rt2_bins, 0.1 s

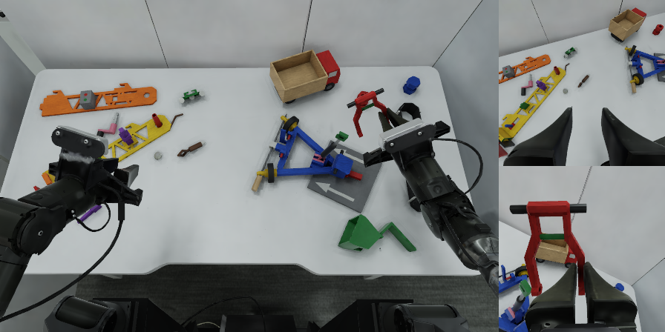R 367 -254 253, 95 22 -23, 29 -89 35, 7. L 240 224 293, 65 -22 -73, -33 -94 -1, 33. Camera 2 -3 847, 40 2 -92, 1 -100 -2

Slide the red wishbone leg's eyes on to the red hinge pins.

0 127 135 128 131 127 134 255 132 121 130 128 129 124 172
